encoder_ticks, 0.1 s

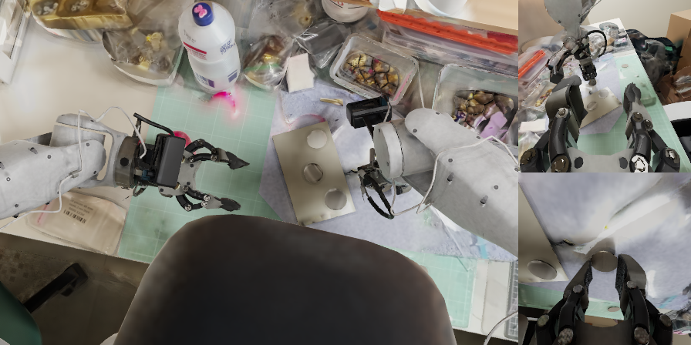R joints -15 -56 -11 -84 -5 29 63, 394 -163 12, 0 0 -100, 42 -91 0, 32. L joints 47 -39 -11 -85 76 -30 53, 311 68 173, 0 -100 1, -98 0 -18, 50. Camera 150 4 1100, 19 4 -98, 20 -98 0
1880,1415,1928,1094,1986,2382,2770,32,2580,1607,1919,1079,2917,1712,2648,50

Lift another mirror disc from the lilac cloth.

1884,1418,1929,1084,1987,2387,2775,18,2580,1607,1919,1079,2917,1712,2648,50
